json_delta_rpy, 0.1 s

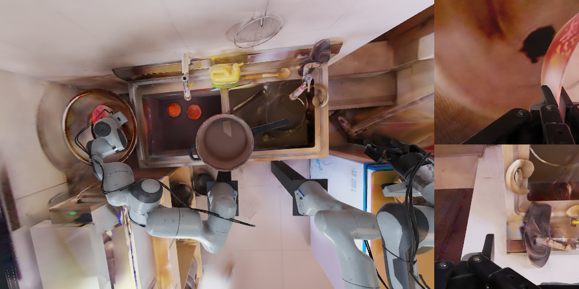R 351 -324 671, 47 1 -88, 1 100 2, 88. L 492 940 281, 16 44 -88, 26 85 47, 7. Camera 436 202 1314, -12 8 -99, -5 -100 -8

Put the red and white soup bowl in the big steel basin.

{"left": {"position": {"x": 0.5, "y": 2.0, "z": -4.6}, "grip": 0.00}}
